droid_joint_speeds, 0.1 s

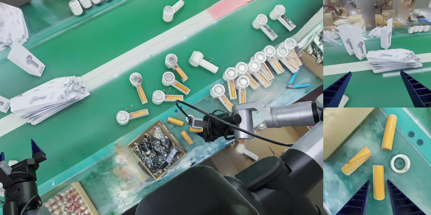R joints -18 -86 62 -124 -43 27 -81, 233 -259 24, 28 37 -89, 79 -61 0, 38. L joints 3 34 16 -115 40 35 96, 495 379 240, 96 -6 -28, -8 -99 -6, 103. Camera 173 -26 1023, 23 -14 -96, -52 -86 0

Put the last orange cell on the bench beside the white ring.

[-0.14, -0.60, -0.07, -0.43, -0.46, -0.08, -0.05, 0.63, 0.00, 0.00, 0.00, 0.00, 0.00, 0.00, 0.00, 0.00]
